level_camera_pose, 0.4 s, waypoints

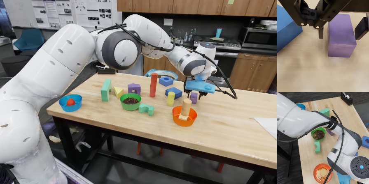R 341 476 769, 10 96 26, 94 0 -34, 59. Camera 505, 1 50 86, 100 -2 0
R585619442510596526594500466059

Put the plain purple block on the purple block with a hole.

R585619442510596526594500466000
